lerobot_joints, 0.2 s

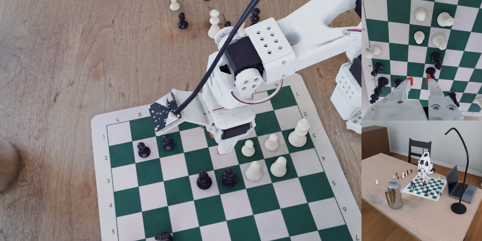R joints -19 4 4 73 93, 211 78 78, 14 7 -99, -33 94 2, 20. Camera 212 268 511, 10 -46 -88, -99 -2 -11
{"j1.pos": -18.9, "j2.pos": 3.6, "j3.pos": 3.7, "j4.pos": 73.2, "j5.pos": 93.0, "grip.pos": 17}

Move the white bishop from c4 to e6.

{"j1.pos": -26.4, "j2.pos": -11.3, "j3.pos": 22.1, "j4.pos": 69.7, "j5.pos": 103.9, "grip.pos": 20}
